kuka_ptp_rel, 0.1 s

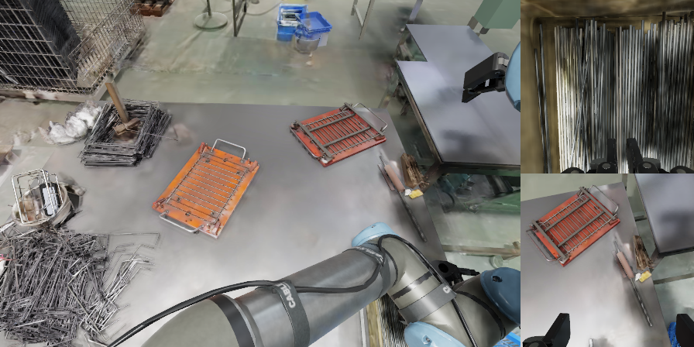R joints -88 -83 -86 -75 85 11, 544 -421 485, 47 -9 -88, -19 -98 0, 88. L joints -148 -131 -76 -64 91 -57, 273 -408 53, 3 0 -100, -4 -100 0, 12. Camera 159 -50 768, 60 4 -80, 6 -100 0

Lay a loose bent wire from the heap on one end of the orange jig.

L: PTP_REL {A1 0.06, A2 1.29, A3 1.21, A4 -2.50, A5 0.00, A6 -0.04}
L: GRIP(13.0)
